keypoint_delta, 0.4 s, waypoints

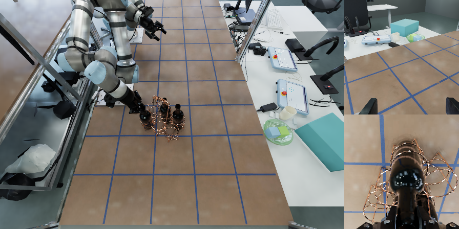R -166 660 401, 41 91 1, -2 0 100, 30. L -70 607 961, 78 43 -45, -50 0 -87, 88. Camera 896, -1 87 49, 100 1 0

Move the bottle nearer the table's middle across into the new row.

R500489501500499531501499470 L500500500500500500500500500
